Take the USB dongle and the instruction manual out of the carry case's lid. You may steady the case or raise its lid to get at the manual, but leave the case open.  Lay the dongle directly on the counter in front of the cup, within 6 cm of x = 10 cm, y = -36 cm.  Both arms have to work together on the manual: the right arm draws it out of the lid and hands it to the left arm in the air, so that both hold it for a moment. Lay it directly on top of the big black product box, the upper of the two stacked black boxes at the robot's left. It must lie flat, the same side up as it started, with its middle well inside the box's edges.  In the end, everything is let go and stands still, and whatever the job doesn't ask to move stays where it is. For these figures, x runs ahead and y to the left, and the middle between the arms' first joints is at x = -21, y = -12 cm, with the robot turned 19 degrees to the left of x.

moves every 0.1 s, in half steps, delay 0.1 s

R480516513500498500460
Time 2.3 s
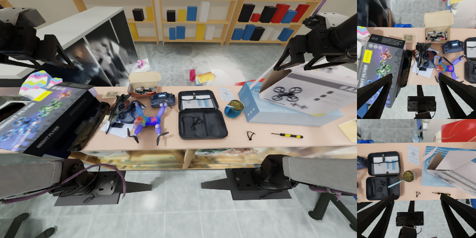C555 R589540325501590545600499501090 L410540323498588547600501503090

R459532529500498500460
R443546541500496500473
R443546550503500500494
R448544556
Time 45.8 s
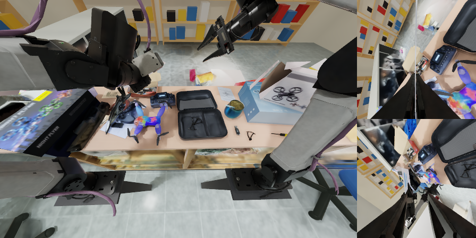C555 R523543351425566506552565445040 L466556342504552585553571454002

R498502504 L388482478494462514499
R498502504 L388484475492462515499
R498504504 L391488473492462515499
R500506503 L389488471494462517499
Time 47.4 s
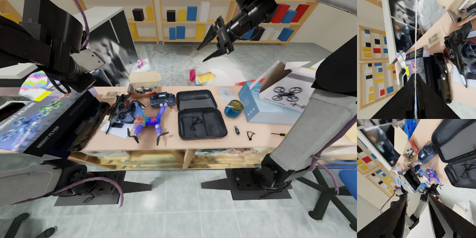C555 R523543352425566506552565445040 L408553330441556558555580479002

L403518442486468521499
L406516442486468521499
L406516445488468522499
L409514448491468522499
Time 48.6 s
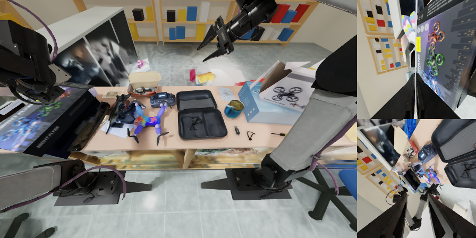C555 R523543352425566506552565445040 L377558316417548527547587488002

L473510476493488510499
L474510475494488508499
L476512476493488510499
L477514475493488507499
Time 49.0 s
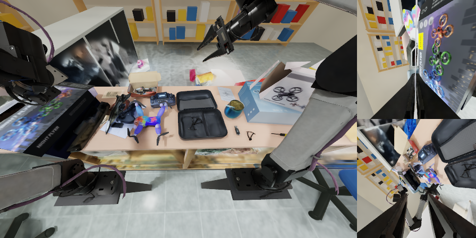C555 R523543352425566506552565445040 L374558315415547524545588489002

L483512478493490507499
L487512480494492505499
L492510480494492505499
L492512480494492505499
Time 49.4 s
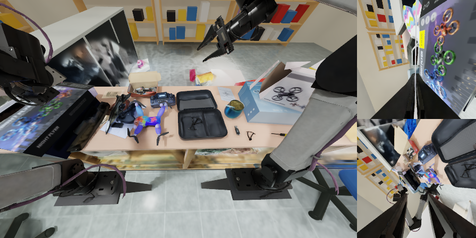C555 R523543352425566506552565445040 L372558315414546522545589489002

L492512480494492505499
L492512480494492505499
L495508483496494504499
L496502490
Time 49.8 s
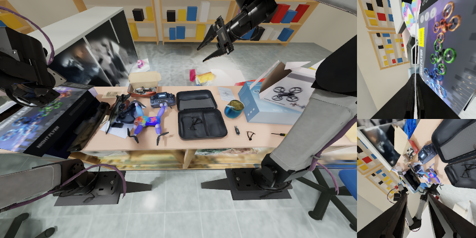C555 R523543352425566506552565445040 L372559313413545519544589488002

L497500494
hold
hold
hold
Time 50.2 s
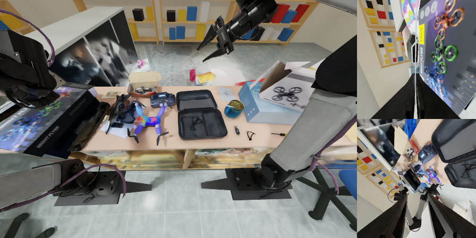C555 R523543352425566506552565445040 L371560312412544518543589488002

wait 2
L500510500
L499520499
L497526497501498499499
L497516500
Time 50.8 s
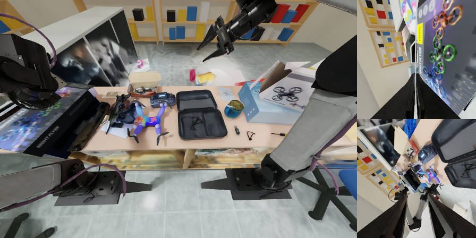C555 R523543352425566506552565445040 L371563311412545517543589487002

L498512504
L497514506
L497520503
L497522503501498499499
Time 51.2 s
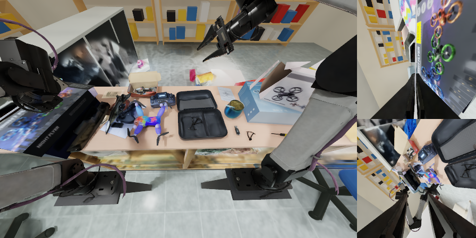C555 R523543352425566506552565445040 L370564311412544517543590489002

L498522504
L498518504
L498510504
L498506504
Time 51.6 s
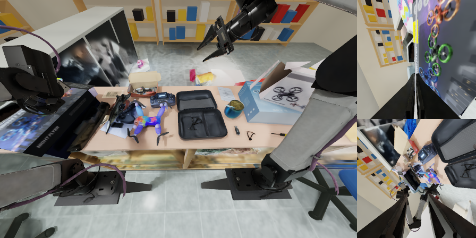C555 R523543352425566506552565445040 L370566311412544516543590489002

L500504506
L500506503
L500506503
L500504503
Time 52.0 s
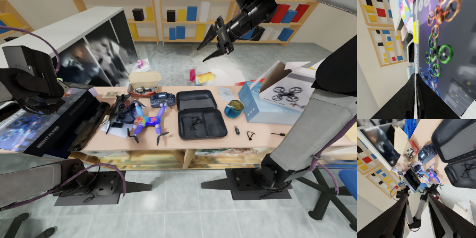C555 R523543352425566506552565445040 L370566311412544516543590490002

L501504501
hold
hold
hold
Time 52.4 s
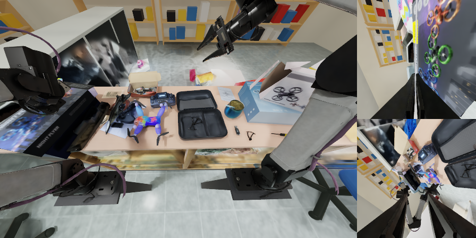C555 R523543352425566506552565445040 L370567311412544516543590490002

L501510501500502500529
L501518501500502500529
L501526501500502500520
L500528503
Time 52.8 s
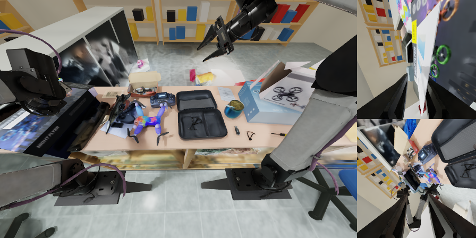C555 R523543352425566506552565445040 L370568311412544516543590490030

L520518501
L538508497
L553500492
L559498484
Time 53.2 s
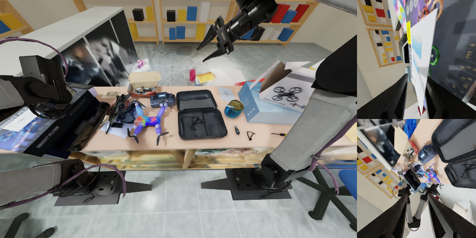C555 R523543352425566506552565445040 L373572311412545518544589490030

L555488477
L551474475500492503500
L541432479501492504500
L533402480500492506500
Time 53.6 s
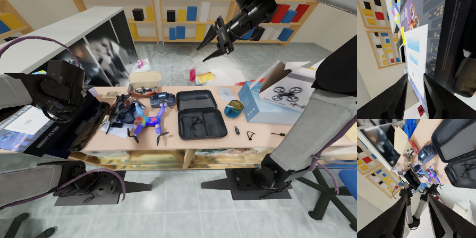C555 R523543352425566506552565445040 L383572311413546519545589489030

L527382476497492506500
L525376471494494505500
L514416468488496505500
L506456468484496506500
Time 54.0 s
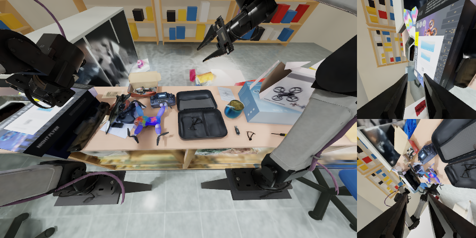C555 R523543352425566506552565445040 L388555312413545521546589496030

L497488470483498508500
L500492479485500508500
L499488487493500507500
L499488490493500507500
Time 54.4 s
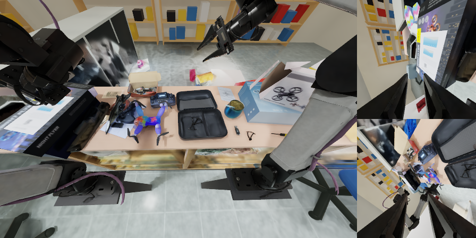C555 R523543352425566506552565445040 L388553309413546517545589493030

L499488493494500505500
L500490497
L501492501
L500494503
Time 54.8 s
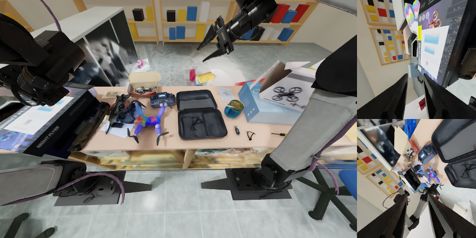C555 R523543352425566506552565445040 L388552308412544516543590490030

hold
hold
hold
hold
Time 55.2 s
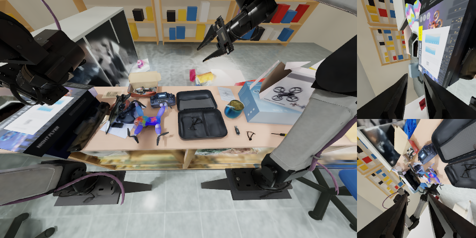C555 R523543352425566506552565445040 L388551308412544516543590490030

hold
hold
hold
hold
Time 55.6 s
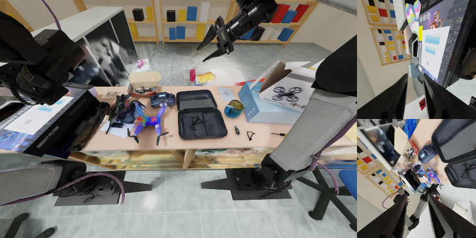C555 R523543352425566506552565445040 L388551308412544516543590490030

hold
hold
hold
hold
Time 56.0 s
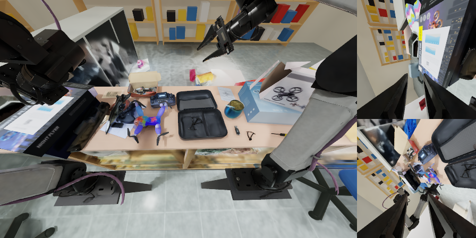C555 R523543352425566506552565445040 L388551308412544516543590491030

hold
hold
hold
hold
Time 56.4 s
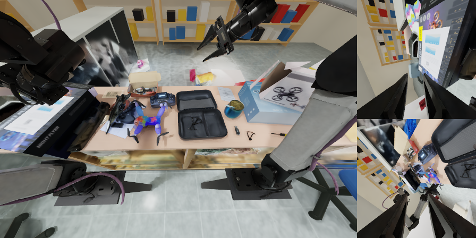C555 R523543352425566506552565445040 L388551308412544516543590491030

done
